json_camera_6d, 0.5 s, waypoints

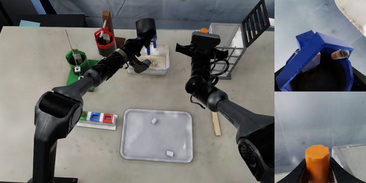R 221 -187 781, 21 -80 56, 98 17 -12, 24. L 34 -209 878, 65 -63 43, -48 9 87, 74. Camera 850, -3 -44 -90
{"right": {"position": [0.221, -0.187, 0.781], "rotation": [-0.005, -0.571, -0.821, 0.979, 0.166, -0.121], "gripper": 0.024}, "left": {"position": [0.034, -0.209, 0.878], "rotation": [0.586, 0.773, 0.243, -0.483, 0.092, 0.871], "gripper": 0.074}}

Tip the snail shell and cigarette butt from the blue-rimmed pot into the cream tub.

{"right": {"position": [0.221, -0.187, 0.781], "rotation": [-0.004, -0.571, -0.821, 0.979, 0.167, -0.121], "gripper": 0.000}, "left": {"position": [0.035, -0.202, 0.853], "rotation": [0.722, 0.537, -0.435, 0.042, 0.595, 0.803], "gripper": 0.050}}
